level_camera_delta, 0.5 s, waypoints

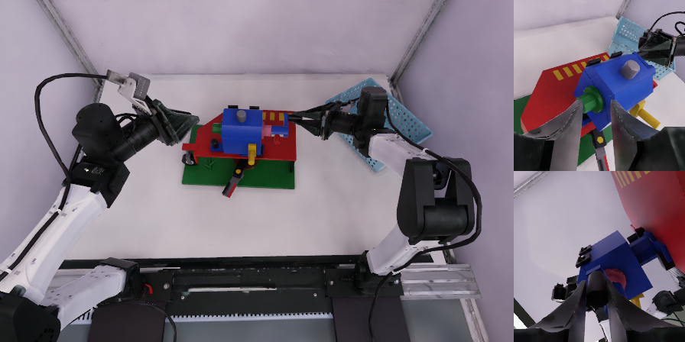R 121 628 496, -85 25 46, -1 87 -50, 18. L -151 530 421, 66 6 74, 71 -36 -61, 24. Camera 837, 1 88 47, 100 -1 0

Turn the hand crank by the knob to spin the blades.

R500500500500500500482 L416528481537511504499
